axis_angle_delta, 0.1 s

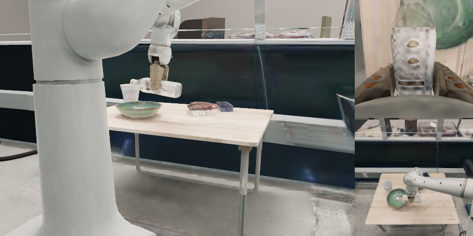R 512 1 144, 0 12 -99, 100 1 0, 64. Camera -550 -470 268, 92 34 -21, 34 -94 0

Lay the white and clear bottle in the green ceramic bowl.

position: 1.6 3.5 -0.1; rotation: 0.34 -0.01 0.94 4.3; gripper: 2.3
